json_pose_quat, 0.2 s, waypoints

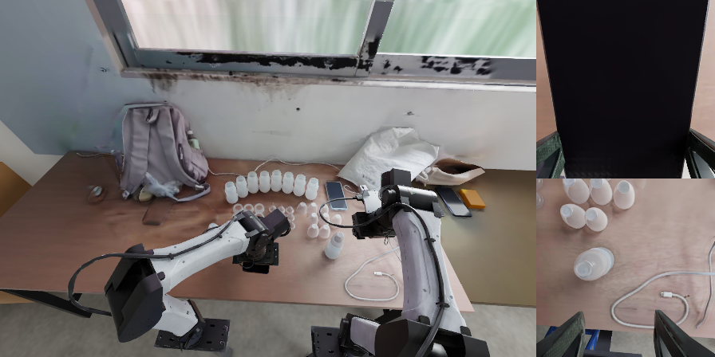R 251 -263 219, 28 4 -96, 12 -99 0, 53. L 198 53 108, 16 3 -99, 2 -100 -3, 87. Camera -87 -3 799, 67 4 -74, 6 -100 0
{"right": {"position": [0.251, -0.263, 0.219], "rotation": [0.010, -0.988, -0.061, -0.143], "gripper": 0.053}, "left": {"position": [0.198, 0.053, 0.108], "rotation": [0.015, -0.996, -0.010, -0.083], "gripper": 0.087}}

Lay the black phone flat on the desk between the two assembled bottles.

{"right": {"gripper": 0.054}, "left": {"position": [0.197, 0.028, 0.086], "rotation": [0.009, -0.994, -0.015, -0.106], "gripper": 0.047}}
